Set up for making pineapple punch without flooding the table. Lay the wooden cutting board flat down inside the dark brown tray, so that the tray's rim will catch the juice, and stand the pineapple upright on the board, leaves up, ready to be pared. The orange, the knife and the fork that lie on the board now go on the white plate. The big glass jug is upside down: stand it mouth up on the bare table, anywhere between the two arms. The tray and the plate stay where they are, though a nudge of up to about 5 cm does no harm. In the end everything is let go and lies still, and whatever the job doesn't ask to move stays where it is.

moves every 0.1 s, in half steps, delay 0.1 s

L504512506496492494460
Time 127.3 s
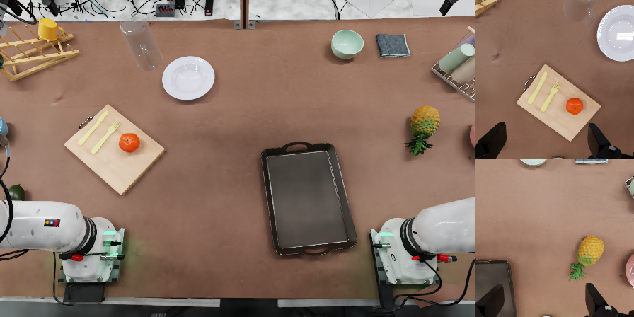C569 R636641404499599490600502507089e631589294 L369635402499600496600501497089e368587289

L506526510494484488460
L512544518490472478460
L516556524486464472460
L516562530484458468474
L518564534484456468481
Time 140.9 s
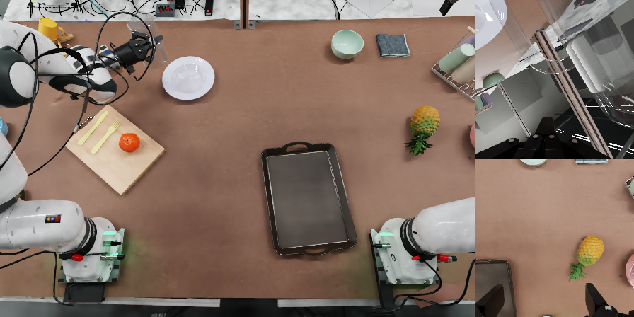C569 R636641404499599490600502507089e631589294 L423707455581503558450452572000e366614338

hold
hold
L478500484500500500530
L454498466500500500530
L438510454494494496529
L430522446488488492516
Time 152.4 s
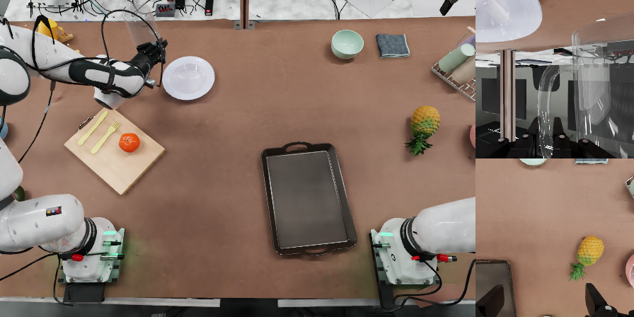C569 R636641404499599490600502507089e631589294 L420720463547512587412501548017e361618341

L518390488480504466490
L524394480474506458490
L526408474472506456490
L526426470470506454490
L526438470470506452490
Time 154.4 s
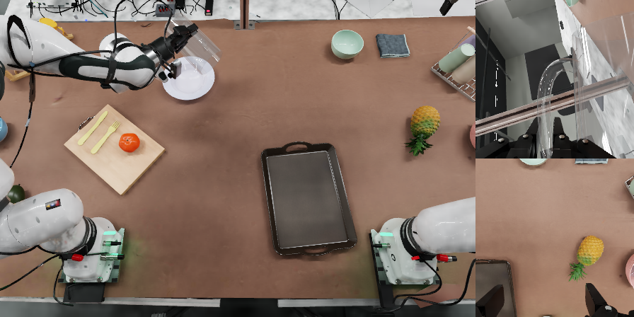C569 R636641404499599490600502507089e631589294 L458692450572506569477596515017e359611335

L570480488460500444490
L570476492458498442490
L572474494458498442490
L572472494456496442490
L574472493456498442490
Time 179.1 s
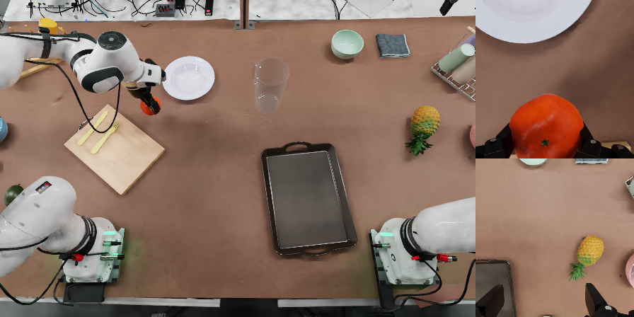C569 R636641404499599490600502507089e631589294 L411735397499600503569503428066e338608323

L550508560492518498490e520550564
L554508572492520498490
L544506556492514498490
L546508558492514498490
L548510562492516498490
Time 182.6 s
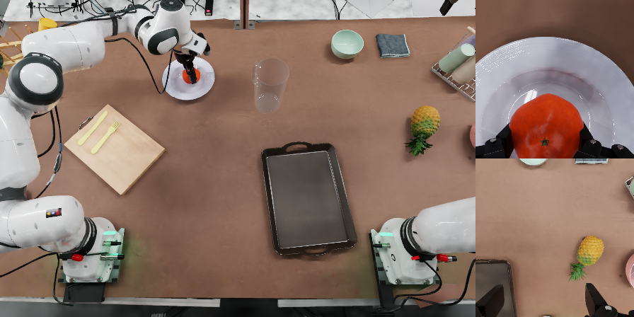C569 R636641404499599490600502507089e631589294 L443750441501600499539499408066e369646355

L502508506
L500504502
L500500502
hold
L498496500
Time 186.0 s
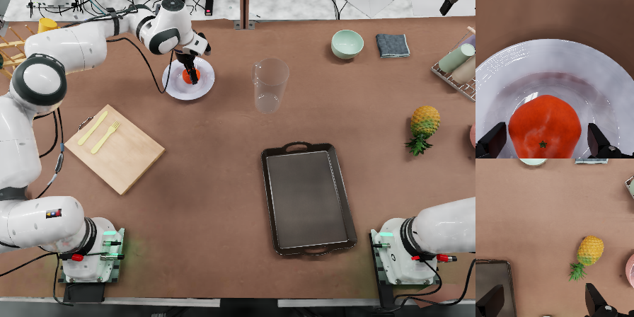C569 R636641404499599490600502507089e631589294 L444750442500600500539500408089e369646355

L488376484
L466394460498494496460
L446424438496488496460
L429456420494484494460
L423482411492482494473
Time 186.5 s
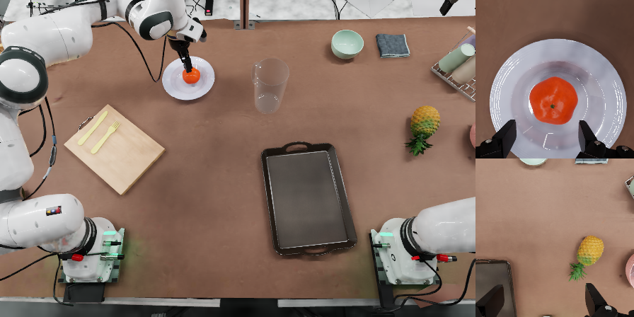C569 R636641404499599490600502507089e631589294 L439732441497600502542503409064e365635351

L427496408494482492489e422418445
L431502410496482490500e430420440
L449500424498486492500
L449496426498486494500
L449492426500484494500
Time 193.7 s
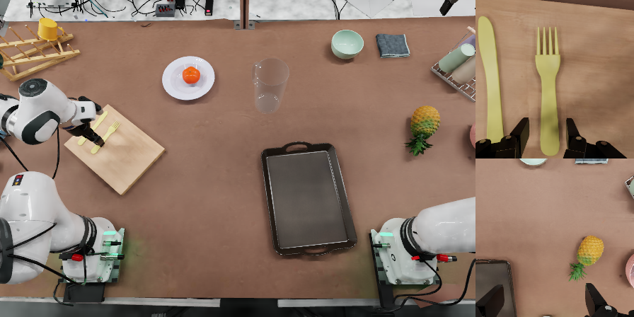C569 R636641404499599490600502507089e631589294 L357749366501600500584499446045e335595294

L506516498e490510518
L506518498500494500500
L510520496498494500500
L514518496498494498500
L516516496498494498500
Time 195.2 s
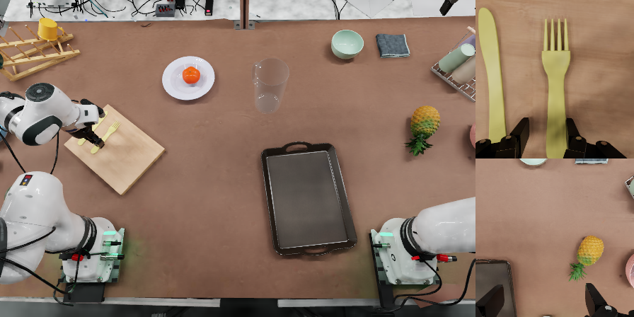C569 R636641404499599490600502507089e631589294 L354753366496600501584504446045e335596299

L524526492496494490500
L526528490496494490500
L500500500500500500500
L500500500
L502504494
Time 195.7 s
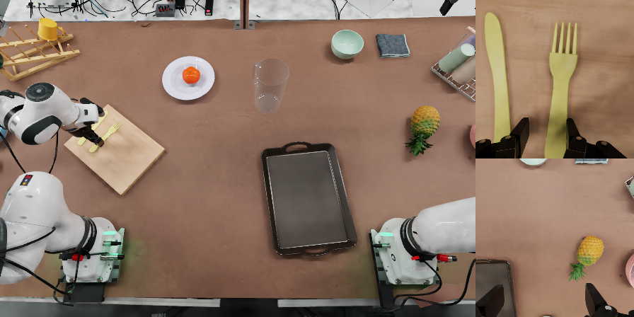C569 R636641404499599490600502507089e631589294 L353753368496600503584505446045e335596299

L504504490
L504506488
L504506488
L510504486
L514500482496498496500
L518498478494498494500
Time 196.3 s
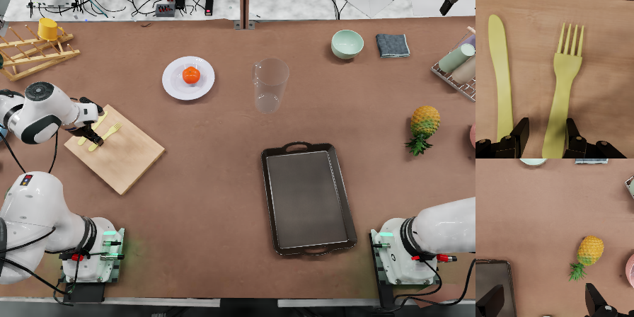C569 R636641404499599490600502507089e631589294 L353752369495600503584506446045e335596299

L522496474492496494500
L522498470492494492500
L522498468490494494500
L520500468490494494500
L514502472492496496500
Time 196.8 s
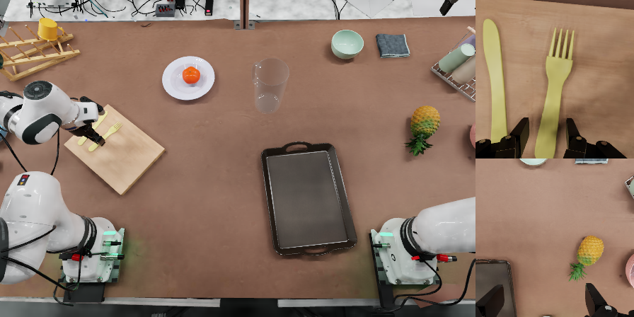C569 R636641404499599490600502507089e631589294 L356751368498600502584503446045e335596297

L512502476492496496500
L508504478494496498500
L508504480494496498500
L508510480494496498500
L508516482494496498500
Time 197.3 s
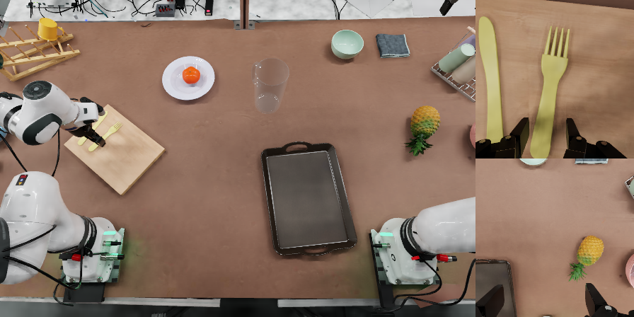C569 R636641404499599490600502507089e631589294 L357751366499600501585501447045e335595296

L506518484494498498500
L506520488
L508518492
L510518496
L508516500
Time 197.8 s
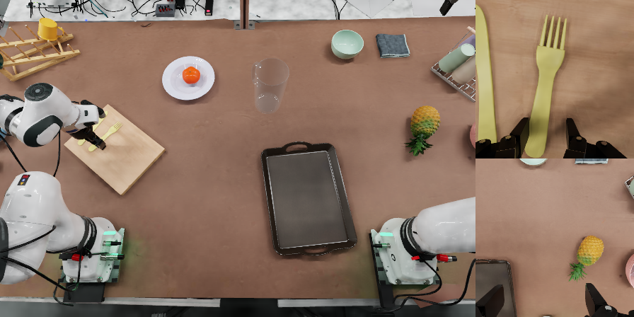C569 R636641404499599490600502507089e631589294 L356753364499600499585500447045e335596298

L500500500500500500500
L500500500
hold
hold
hold
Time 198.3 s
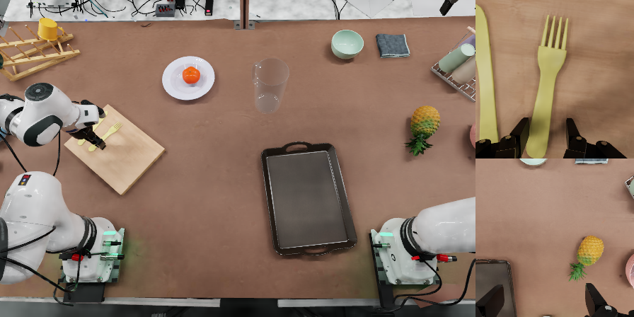C569 R636641404499599490600502507089e631589294 L356753365499600499585500447045e335596298

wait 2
L502498498
L502498498500500500460
L502500498500500500460
L502500496498500500460
L504502494498500500473
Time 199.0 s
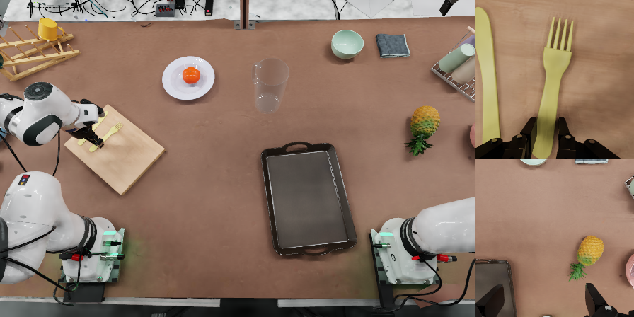C569 R636641404499599490600502507089e631589294 L356752366499600500585501447020e335596298

L504506488496500500487
L502506488
L502506490
L502504490
L502504492
L502504492
L502504492
L502504492
L502504492
L502472492
L502440492498498498500
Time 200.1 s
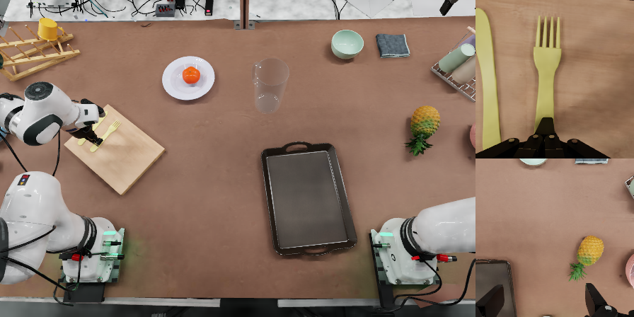C569 R636641404499599490600502507089e631589294 L356752365499600499585501447000e335595296

L508398502502502498500
L506366516504504502500e465496354
L524380538506508502500e465504398
L554398564508512496500e464510446
L579420581510514490500
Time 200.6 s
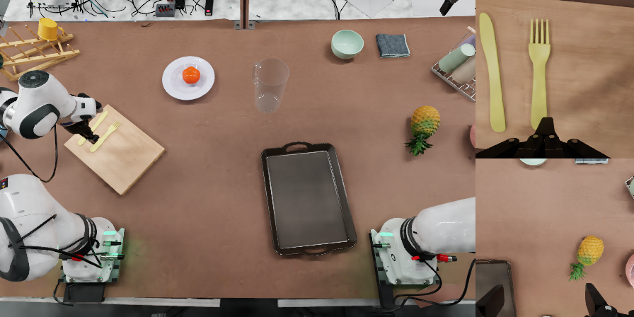C569 R636641404499599490600502507089e631589294 L359739363496600495583501445000e337592285

L563444574510512492500
L563458576508512494500
L565468580506514496500
L571474588506514498500
L551478582506512500500
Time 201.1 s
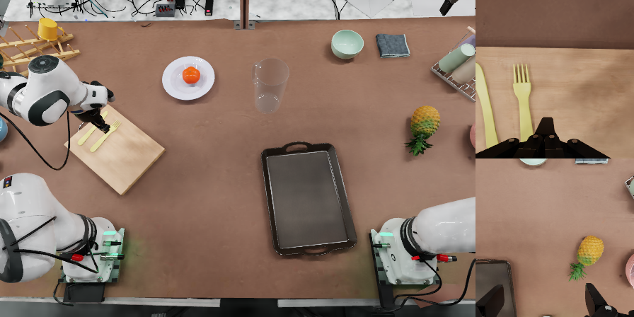C569 R636641404499599490600502507089e631589294 L373733370501600497578497438000e336593288

L549480586508512504500e546496562
L549480592508514506500
L559480598508516504500
L547478590508514504500
L551478592510514506500
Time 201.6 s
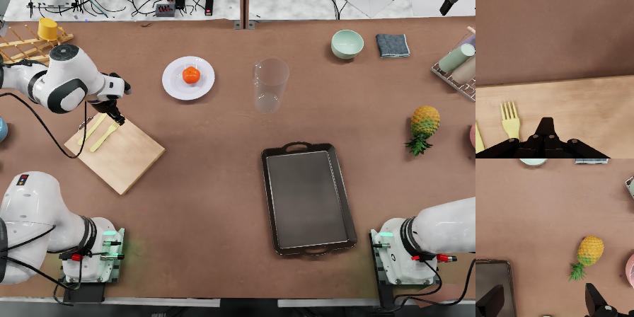C569 R636641404499599490600502507089e631589294 L386733379502600496572495431000e341594299

L553478592510514506500
L563478594508516504500
L551478582506512502500
L555478580506512502500
L561480580504514500500
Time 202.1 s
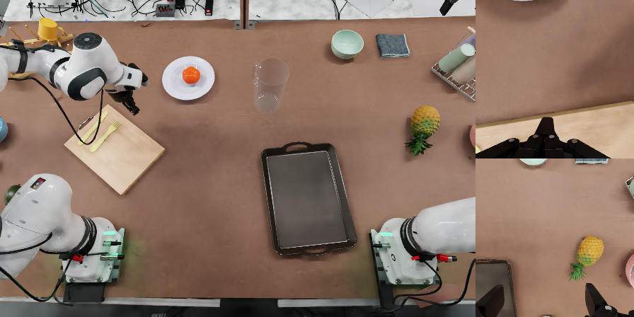C569 R636641404499599490600502507089e631589294 L397733389499600498566499425000e348596309

L571484584504516498500
L563490574502514496500
L567496576502514494500
L569500580500514494500
L577502585500514494500
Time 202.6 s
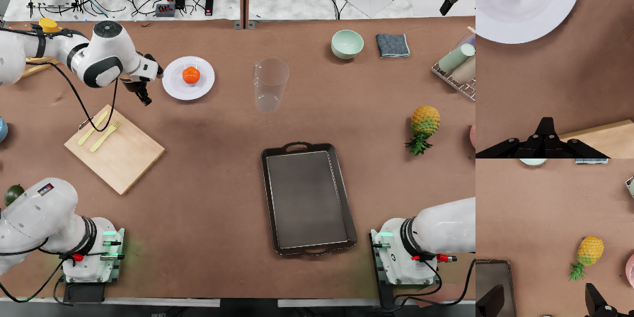C569 R636641404499599490600502507089e631589294 L408730397497600499558501419000e351599317

L565504578500510494500
L569504580502512494500
L569506582502512496500e509562576
L575504587502514496500
L561504580502512498500
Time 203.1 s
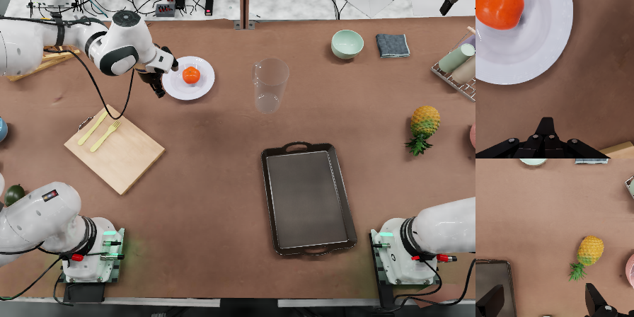C569 R636641404499599490600502507089e631589294 L421730406499600499551500414000e353606328

L565506582502514498500
L565512584502514498500
L571514592502516496500
L557516580502512496500
L546540572502508498500
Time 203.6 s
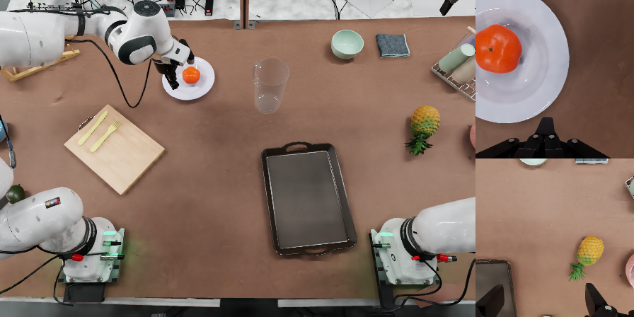C569 R636641404499599490600502507089e631589294 L434730415499600499542500409000e359613336

L532556566502506498500
L526564562
L518552554
L510548548
L502542544
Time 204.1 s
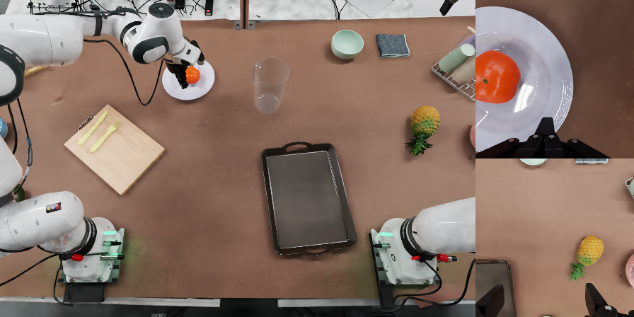C569 R636641404499599490600502507089e631589294 L440738419499600498538499408000e363621344

L498540540
L498536540
L502532538
L504526540506500498500
L506524540506500498500
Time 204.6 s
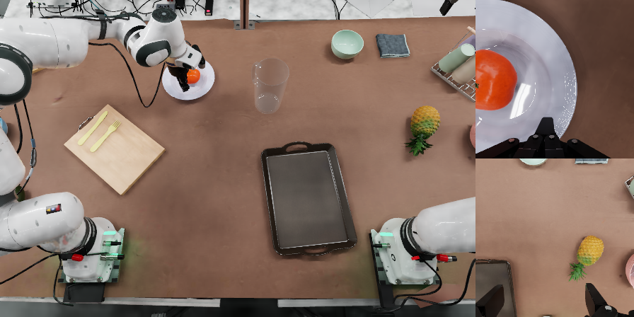C569 R636641404499599490600502507089e631589294 L440743420498600497538498408000e363625346

L504526540506500496500
L504528538506500496500
L502528538506498496500e506526516
L504522538506498496500e506524514
L504518538506498496500
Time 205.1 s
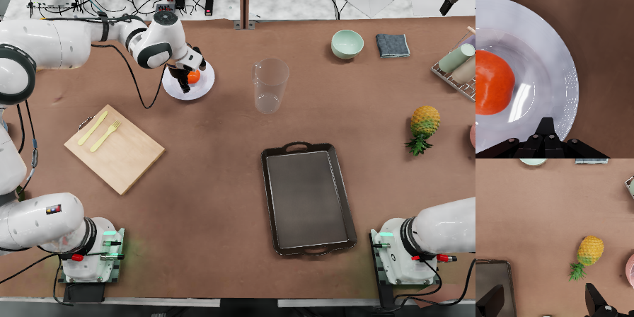C569 R636641404499599490600502507089e631589294 L440746420498600497538498407000e364626347

L506510534506500496500
L506508534506500496500
L504508534506498496500
L504508534506498496500
L502508530
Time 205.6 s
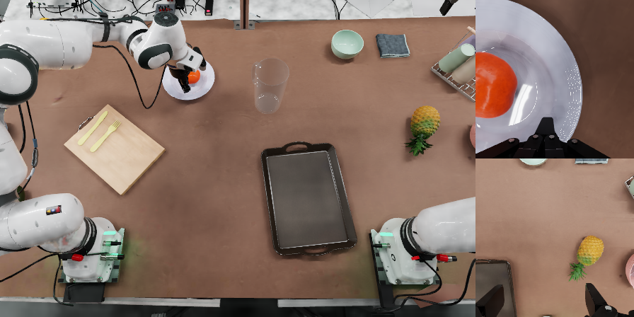C569 R636641404499599490600502507089e631589294 L440747422499600498538499407000e365627347

L502510520
L504508512
L504506504
hold
L500496498
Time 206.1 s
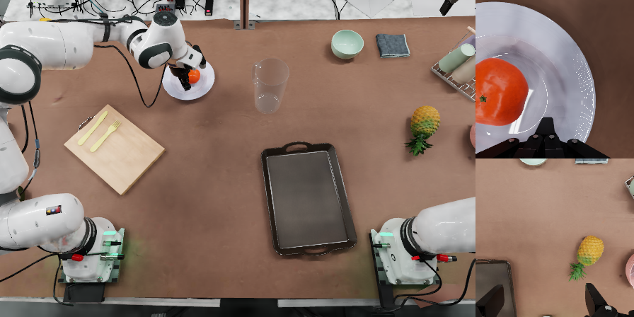C569 R636641404499599490600502507089e631589294 L440748425500600500538500408000e364629349

L498494498
L498494498
L498494498
L498494498
L498494498
L498494498
L496494498
L496496498
L494496498
L494496498
L494496498
L494498496
L496498496
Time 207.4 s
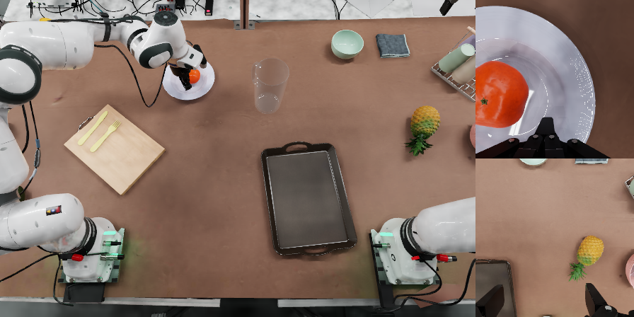C569 R636641404499599490600502507089e631589294 L441748425500600500538500408000e365629349

L496500494
L496502494
L496502494
L496502494e522482490
L496502494e546466482
L500500496e570452472
L504494500e588446463
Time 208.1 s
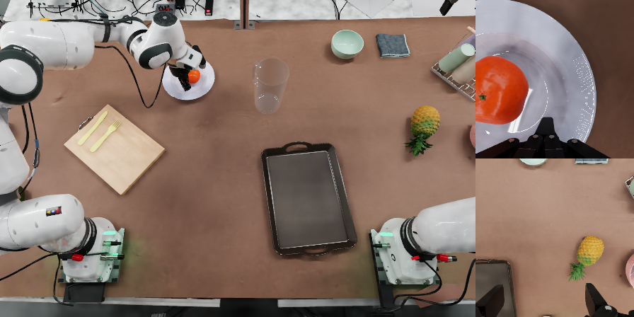C569 R636641404499599490600502507089e631589294 L440749425500600499539499408000e367627347

L506488502e594448457
L506488502e594456457
L504496500e590466459
L500506500e588480461
L498514500
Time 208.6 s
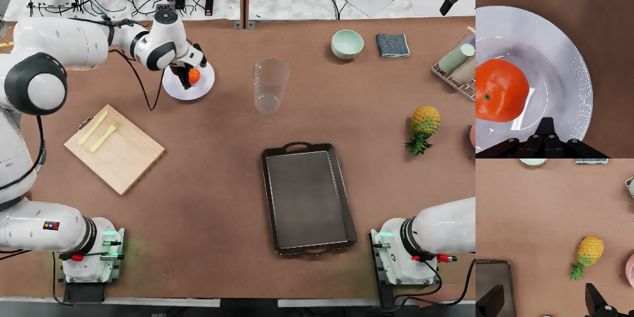C569 R636641404499599490600502507089e631589294 L440746425499600500539501408000e383618340

L500516502
L504512502
L504506502
L504504504
L506504504
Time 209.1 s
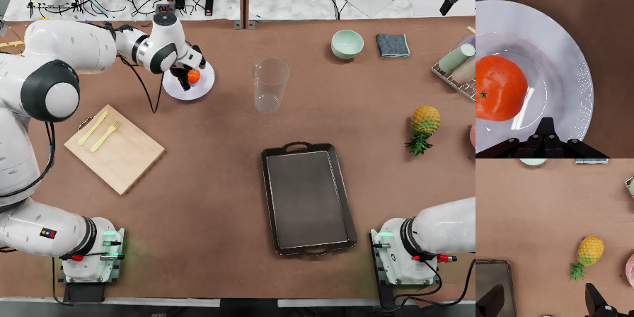C569 R636641404499599490600502507089e631589294 L440747424500600500538500408000e389617337

L508502502
L508502502
L506502502
L504502504
L500502506
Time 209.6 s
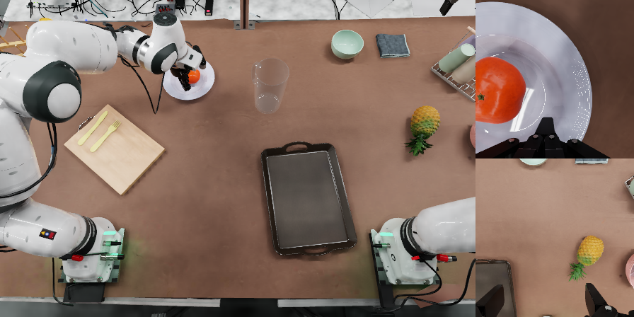C569 R636641404499599490600502507089e631589294 L440748424500600500538500408000e390617337

L500502506
L500502506
L502502504
L502502504
hold
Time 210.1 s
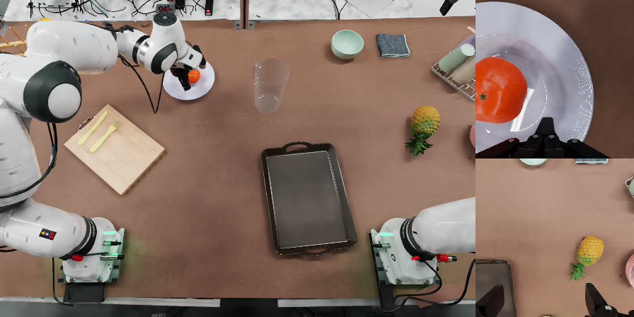C569 R636641404499599490600502507089e631589294 L440748424500600500538500408000e390617337

hold
hold
hold
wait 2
L500466498
L500436498
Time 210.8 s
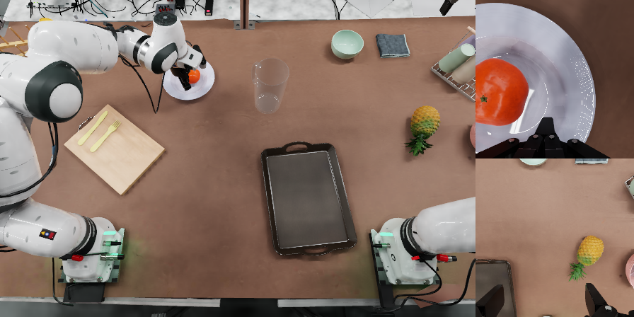C569 R636641404499599490600502507089e631589294 L440748425500600500538500408000e390617337

L488404488498498500540
L472380472496494502540
L444396450496490502540
L422424433498486502531
L405456415498482502517
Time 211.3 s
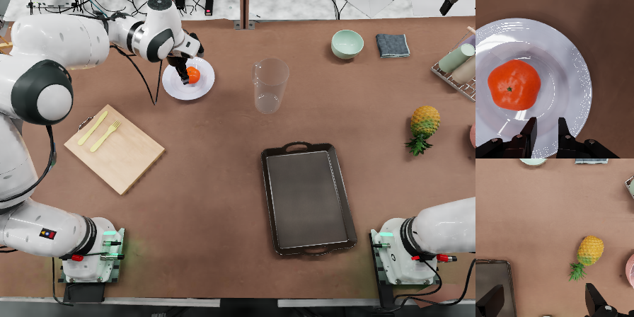C569 R636641404499599490600502507089e631589294 L439734426501600501541500409034e388612333

L419480421496484502505
L421488421498482502500
L421490423500480502500
L415490419502478502500
L426488431504480502500
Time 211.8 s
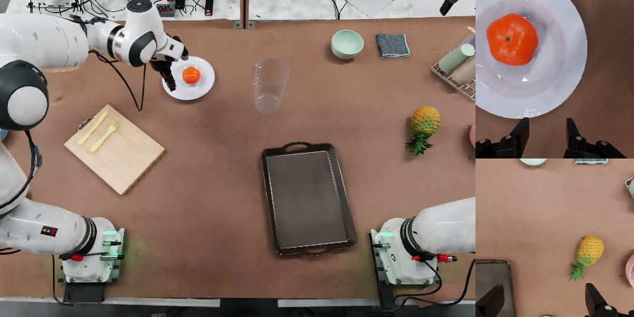C569 R636641404499599490600502507089e631589294 L426732417500600498549498413045e382604325

L421486427504480502500
L417484425504478502500
L411486419502476502500
L426486429502480502500
L423486427502480502500
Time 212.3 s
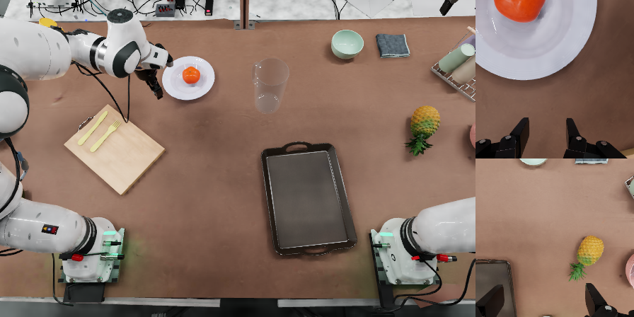C569 R636641404499599490600502507089e631589294 L413732408500600498558498419045e379598318

L423486425504478500500
L415486419504476500500
L428486428504480502500
L425486425504480502500
L423486423504480502500
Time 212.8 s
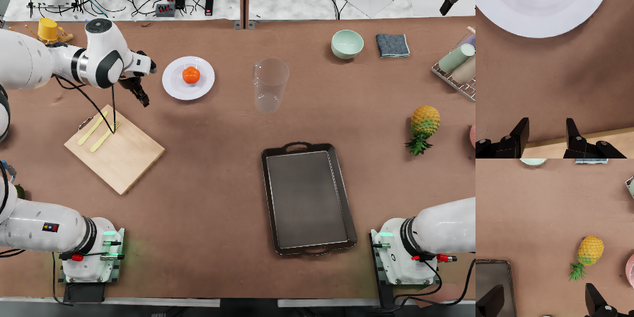C569 R636641404499599490600502507089e631589294 L401732400500600498567498425045e375594311

L417488419502478502500
L432488428502480502500
L429488426504480502500
L427490424504480502500
L419494419504478500500
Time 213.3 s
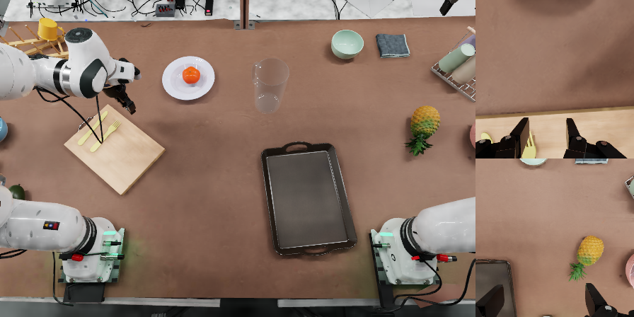C569 R636641404499599490600502507089e631589294 L389732391500600498574498433045e372590303

L434492428504482500500
L431494426504482500500
L431498424504484502500
L423502419504482502500
L438500428504486502500
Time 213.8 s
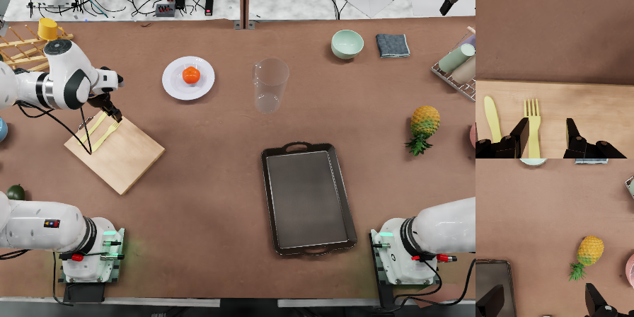C569 R636641404499599490600502507089e631589294 L376733383500600498581499441045e370588297

L436508428504490500500
L440512432504494500500
L442518434504494502500
L454514440
L464514446
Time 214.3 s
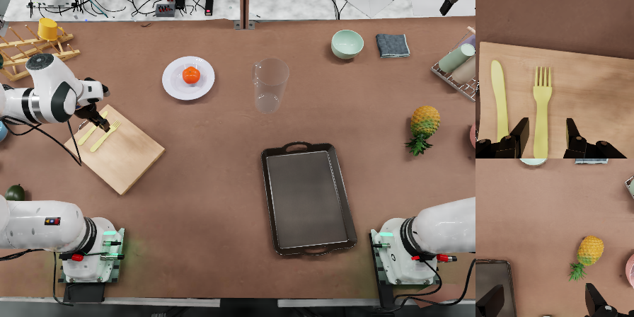C569 R636641404499599490600502507089e631589294 L365737375500600498585499447045e368588294

L470512452
L474512458
L474510460
L478510462
L482508466
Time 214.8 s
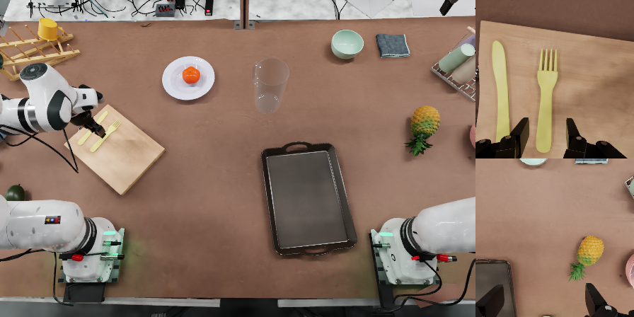C569 R636641404499599490600502507089e631589294 L360740371501600498586499448045e367588294

L482508468
L482510468
L480512468
L482512468
L486510472
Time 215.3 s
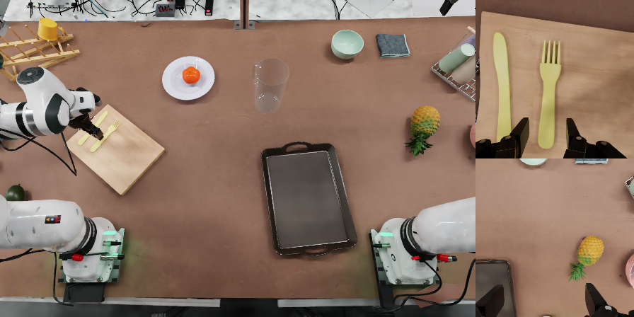C569 R636641404499599490600502507089e631589294 L358741369501600499586499449045e366588294

L490508474
L494506476
L494506478
L494506478
L494504480
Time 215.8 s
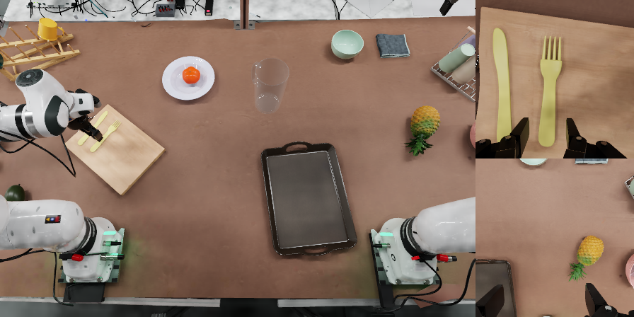C569 R636641404499599490600502507089e631589294 L358742368500600499585499448045e366588294

L496502486
L498498492
L500494498
L500492500
L500492500
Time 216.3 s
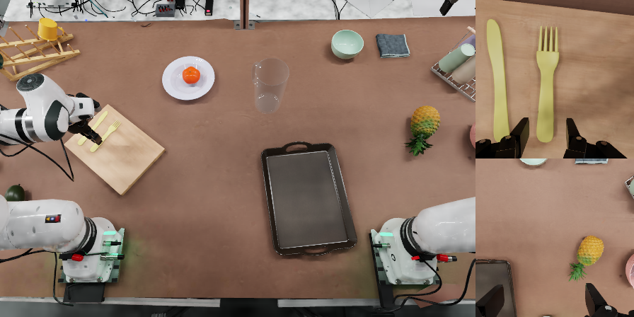C569 R636641404499599490600502507089e631589294 L357744366499600499585500447045e366588294

L500492500
L500494500
L502496498
L502498496
hold
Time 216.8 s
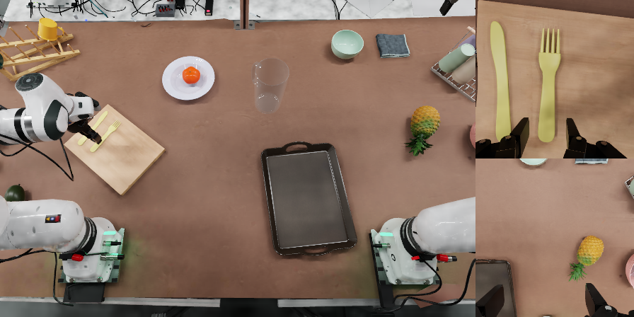C569 R636641404499599490600502507089e631589294 L357743366499600500585501447045e366587293

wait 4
L500506502
L500512504498504498500
L498516506
L498520506498506498500
L498526508498506498500
L498530510498508498500
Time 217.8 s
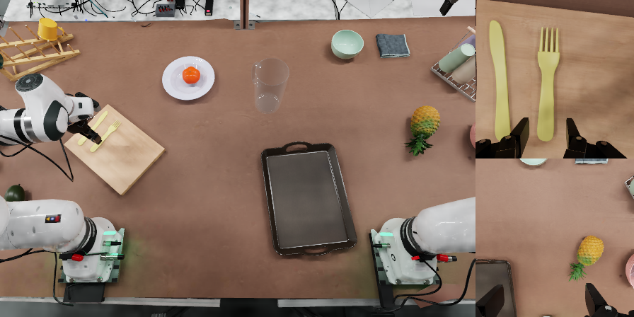C569 R636641404499599490600502507089e631589294 L357743366499600500585501447045e366587292

L496536510498508498500
L496540514498508498500
L496542516500506498500
L496544516
L496544518
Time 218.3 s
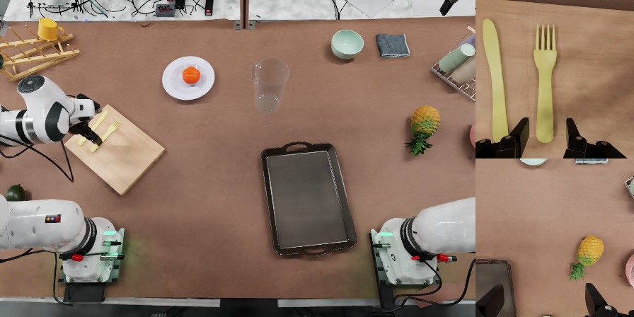C569 R636641404499599490600502507089e631589294 L357745365499600499583500444045e366588295

L496542516
L496540516
L496538518
L496538518
L496538518
